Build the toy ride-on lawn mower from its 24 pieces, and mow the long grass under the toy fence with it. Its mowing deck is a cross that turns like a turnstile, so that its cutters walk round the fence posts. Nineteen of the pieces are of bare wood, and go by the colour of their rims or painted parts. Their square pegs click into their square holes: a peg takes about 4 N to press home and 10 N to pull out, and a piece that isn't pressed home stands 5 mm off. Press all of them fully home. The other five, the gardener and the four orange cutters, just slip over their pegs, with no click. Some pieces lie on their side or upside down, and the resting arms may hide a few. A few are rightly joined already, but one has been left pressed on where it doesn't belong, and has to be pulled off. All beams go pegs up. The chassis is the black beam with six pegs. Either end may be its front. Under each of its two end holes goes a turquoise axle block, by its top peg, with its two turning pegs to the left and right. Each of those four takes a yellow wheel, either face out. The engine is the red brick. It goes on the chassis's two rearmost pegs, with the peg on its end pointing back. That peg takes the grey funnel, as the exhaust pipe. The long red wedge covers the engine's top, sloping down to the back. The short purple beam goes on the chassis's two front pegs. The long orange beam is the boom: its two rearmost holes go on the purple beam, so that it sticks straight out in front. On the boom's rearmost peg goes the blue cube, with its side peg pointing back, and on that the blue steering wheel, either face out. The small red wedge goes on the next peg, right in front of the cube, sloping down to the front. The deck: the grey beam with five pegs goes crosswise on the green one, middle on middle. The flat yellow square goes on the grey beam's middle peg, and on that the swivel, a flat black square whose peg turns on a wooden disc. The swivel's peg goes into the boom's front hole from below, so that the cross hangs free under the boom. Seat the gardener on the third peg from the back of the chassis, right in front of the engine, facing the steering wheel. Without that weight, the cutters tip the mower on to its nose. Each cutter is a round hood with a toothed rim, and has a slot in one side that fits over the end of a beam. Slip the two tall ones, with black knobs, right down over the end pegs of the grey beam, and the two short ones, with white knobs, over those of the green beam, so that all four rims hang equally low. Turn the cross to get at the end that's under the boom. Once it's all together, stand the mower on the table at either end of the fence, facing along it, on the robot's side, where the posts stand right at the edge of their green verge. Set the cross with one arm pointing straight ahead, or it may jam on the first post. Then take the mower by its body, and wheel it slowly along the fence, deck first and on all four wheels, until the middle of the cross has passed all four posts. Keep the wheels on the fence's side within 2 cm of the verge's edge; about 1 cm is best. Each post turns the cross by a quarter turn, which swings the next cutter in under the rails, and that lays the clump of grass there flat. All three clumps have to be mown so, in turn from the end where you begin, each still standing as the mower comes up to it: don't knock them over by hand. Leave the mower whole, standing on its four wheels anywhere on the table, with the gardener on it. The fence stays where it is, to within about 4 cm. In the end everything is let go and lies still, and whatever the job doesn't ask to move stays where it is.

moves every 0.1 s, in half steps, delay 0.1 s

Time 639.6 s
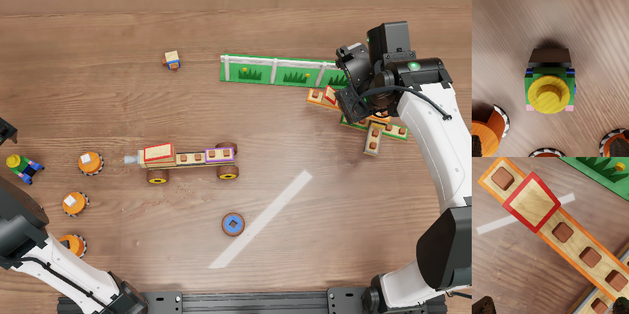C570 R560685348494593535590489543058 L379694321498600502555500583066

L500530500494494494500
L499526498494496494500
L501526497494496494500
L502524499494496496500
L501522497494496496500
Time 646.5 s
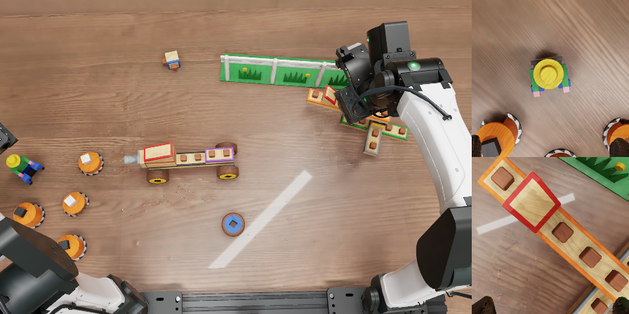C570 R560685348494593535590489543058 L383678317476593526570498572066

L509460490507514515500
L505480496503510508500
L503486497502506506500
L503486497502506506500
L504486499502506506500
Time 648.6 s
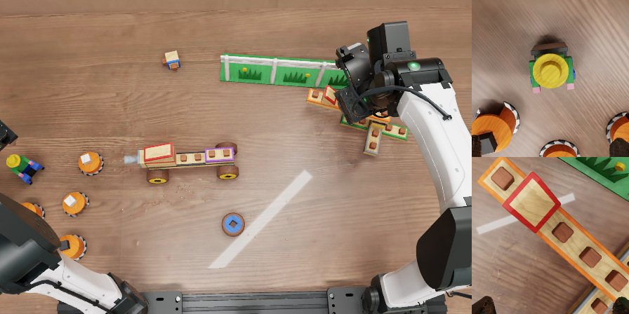C570 R560685348494593535590489543058 L381689319492599508563498578066

L485526518490480489500
L485528518490482489500
L486530515490484491500
L489526512494488494500
L492522509497490497500
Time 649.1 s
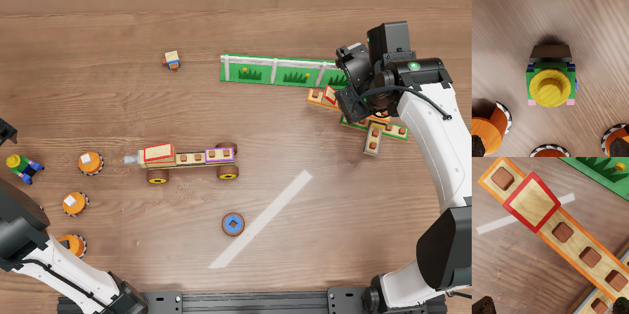C570 R560685348494593535590489543058 L379694321498600501556500583066

L494520506497492497500
L496524506497494497500
L496528506496494495500
L495528504496496495500
L497526503496496495500
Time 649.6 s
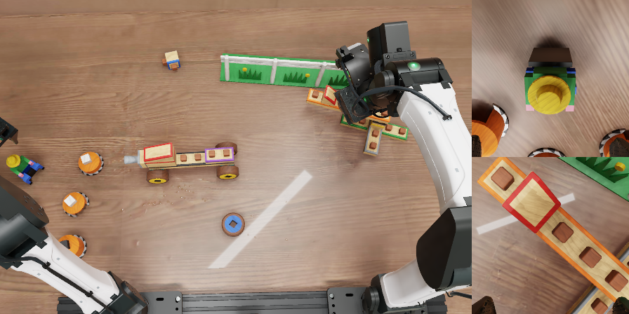C570 R560685348494593535590489543058 L379695321499600501555500584066

L499522503497496497500
L499520503497496497500
L500520500496496495500
L502520499496496495500
L502518499496496495500
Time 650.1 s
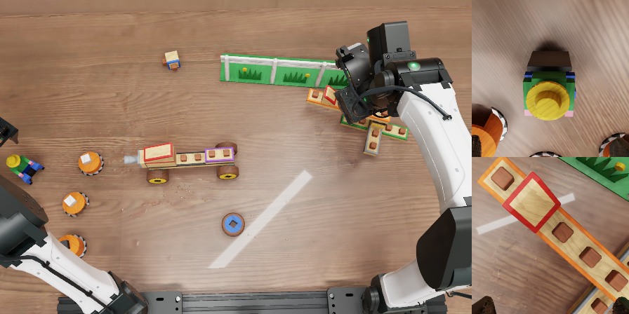C570 R560685348494593535590489543058 L379697322499600501554500584066

L500510500
L500504500
hold
L499496503
L499496503
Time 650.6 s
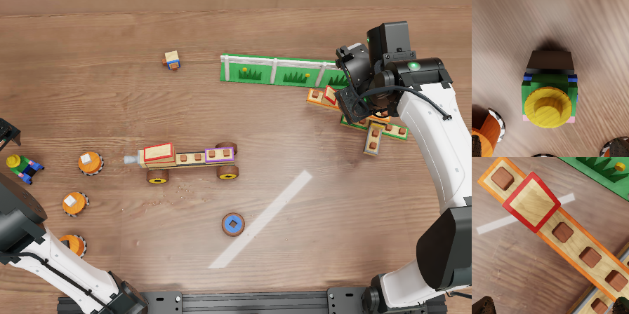C570 R560685348494593535590489543058 L379698322500600499553501585066

L499496503
L499496503
L497496503
L497496503
L497496503
L499496503
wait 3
L507474496510510509500
L514450491517518518500
L523424482524526526500
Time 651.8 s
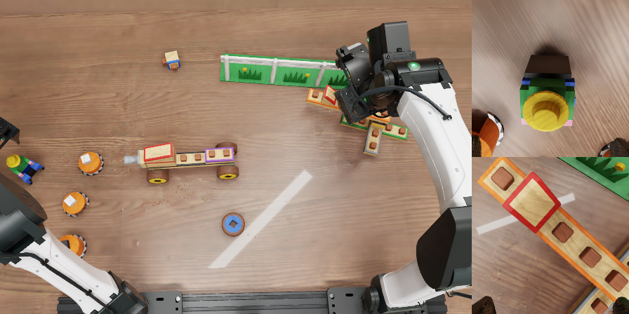C570 R560685348494593535590489543058 L379698322498600502554499584066

L526402476527530531500
L528400471527532535500
L530412469524532534500
L529426467519530532500
L528432469515530531500
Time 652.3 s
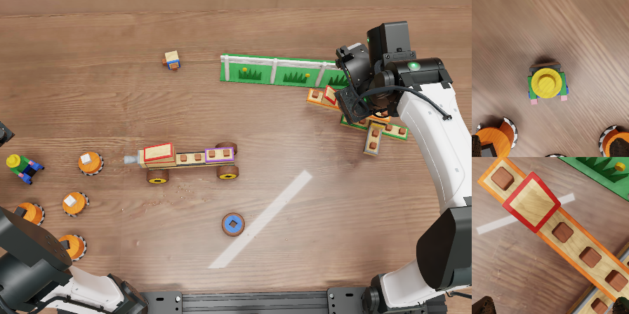C570 R560685348494593535590489543058 L382678318477594525568497574066

L522458478507522521500
L516482484502514512500
L509502489498508505500
L509508489497506503500
L509506490
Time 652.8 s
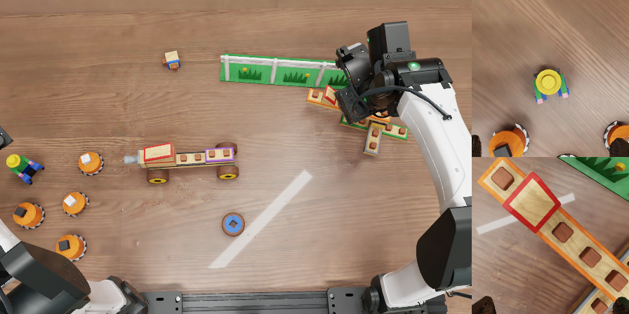C570 R560685348494593535590489543058 L383672317472591531573499568066

L509506490
L506500492
L502492495
L501494497
hold
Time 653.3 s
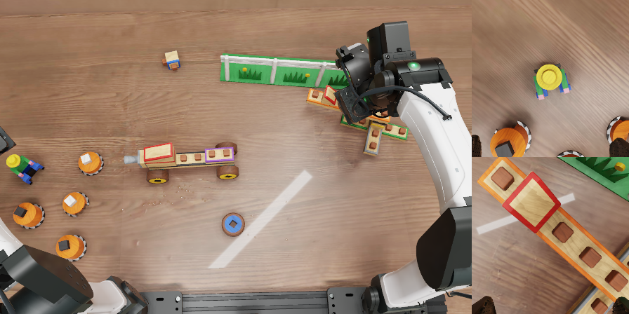C570 R560685348494593535590489543058 L384673316472591531575500567066

hold
hold
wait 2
L493522504492492490500
L484544510484482478500
L479564518479476469500
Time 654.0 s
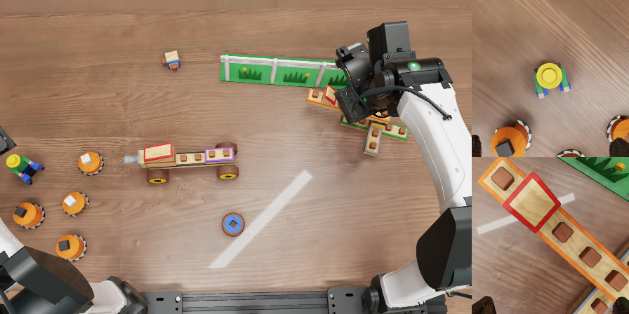C570 R560685348494593535590489543058 L385675315476593527574500568066

L471568527479470469500
L470560525480468471500
L469552525481468475500
L474536522488474483500
L479534518489478487500
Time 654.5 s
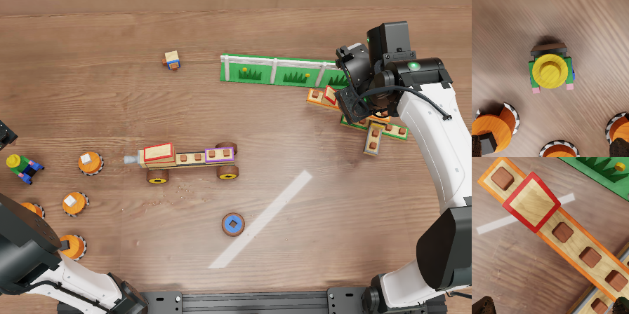C570 R560685348494593535590489543058 L381689319492599509563498578066

L482528515489480487500
L482528515490480489500
L483530512490482491500
L488526508494486494500
L488522508496490495500
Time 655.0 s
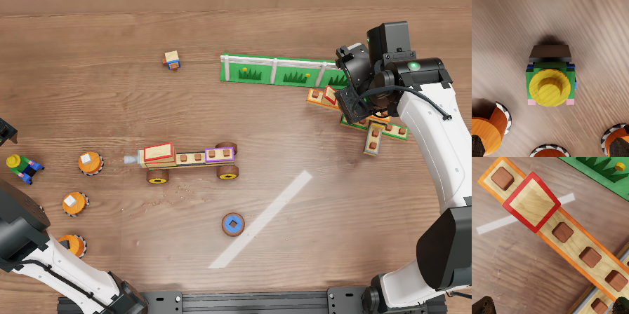C570 R560685348494593535590489543058 L379694321498600502556500583066

L489522506497492497500
L489524506497492497500
L491526503497492497500
L492524503497494497500
L494522500497494497500
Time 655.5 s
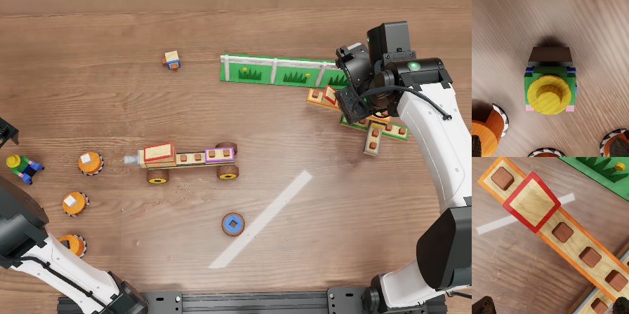C570 R560685348494593535590489543058 L379695321498600501555500584066

L496522499496494495500
L495522498496494495500
L497522497496494495500
L497522499496494495500
L498518501496496495500
L498510501
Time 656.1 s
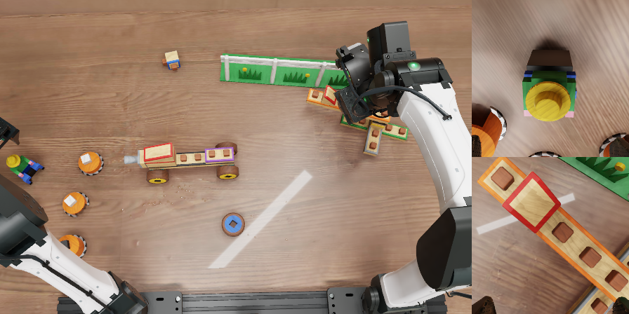C570 R560685348494593535590489543058 L379698321500600500553500585066

hold
L496494501
L496492501
L496492501
L497492503
L497494503
L498496501
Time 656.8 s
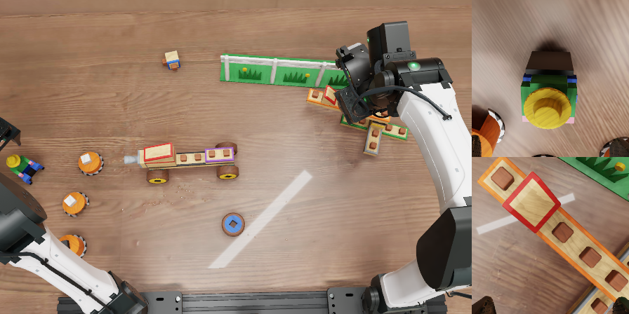C570 R560685348494593535590489543058 L379698322500600499553500585066

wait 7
L504472494510508509500
L509448489519516519500
L521424480524524526500
L529410473525530530500
L531416473523532530500
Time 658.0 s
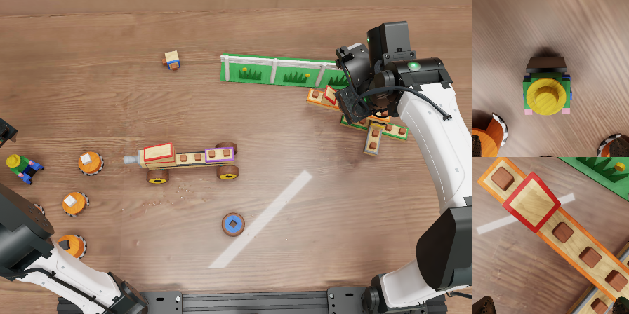C570 R560685348494593535590489543058 L379688321487598514559496580066

L532428470519534530500
L533440472514532529500
L531444473513530527500
L523470480506522517500
L517494488499516509500
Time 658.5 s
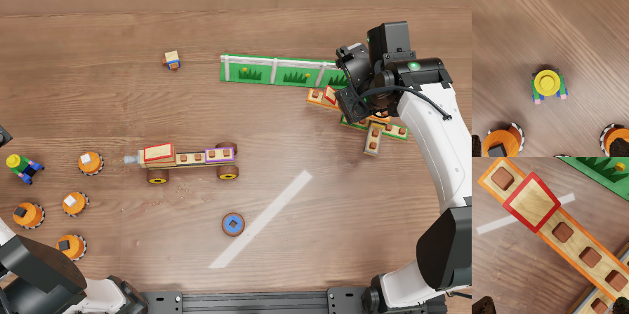C570 R560685348494593535590489543058 L383671317471590532572498570066

L513516494494510502500
L511522494494506500500
L511520494496506499500
L511518494496506499500
L509512495
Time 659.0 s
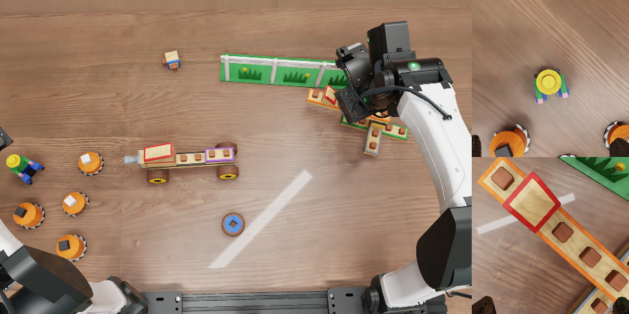C570 R560685348494593535590489543058 L384673316472591531574500567066

L506502498
hold
hold
hold
hold
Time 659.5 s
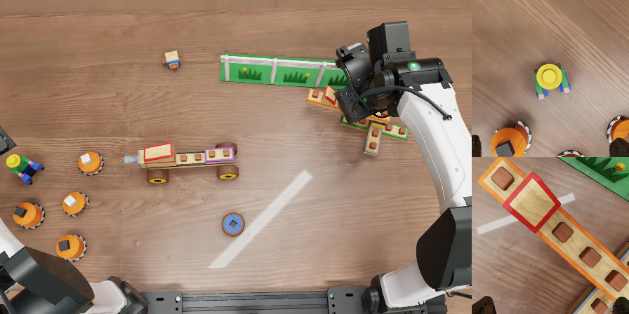C570 R560685348494593535590489543058 L384673316472591531575500566066

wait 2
L494522506492492490500
L489542512486484477500
L480562517479476469500
L470566525479470469500
L471562527478468472500
